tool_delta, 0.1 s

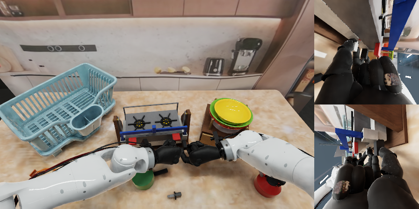R 109 638 369, -44 65 62, 88 17 45, 20, tips -2 -137 183, -5 -161 182, -10 -140 106, 3 -137 95, 18 -130 87. L 43 637 372, -1 78 63, 99 -8 11, 9, tips 3 143 177, 2 163 173, -15 141 92, 4 140 85, 17 139 82. Camera 692, -1 71 70, 100 1 0

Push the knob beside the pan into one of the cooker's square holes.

R504505504496504499501t500500500i500500500 L498503498499500500491t499500500i500500500
